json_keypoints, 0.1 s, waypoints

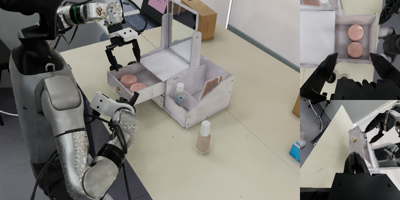R 191 -16 101, 37 88 -30, 57 4 82, 0. L 268 103 139, 7 -49 -87, -99 -11 -2, 78. Camera -95 -693 712, 38 67 -64, 87 -49 0
{"right": {"points": [146.7, -121.9, 136.8, 185.1, -16.7, 92.5, 196.4, -15.8, 108.9]}, "left": {"points": [259.9, 161.7, 243.4, 219.5, 97.1, 138.5, 317.0, 108.2, 140.0]}}

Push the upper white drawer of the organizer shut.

{"right": {"points": [191.2, -118.0, 134.5, 229.9, -12.9, 90.2, 241.2, -12.0, 106.7]}, "left": {"points": [270.0, 250.7, 219.4, 239.6, 183.9, 112.2, 333.7, 216.2, 111.6]}}
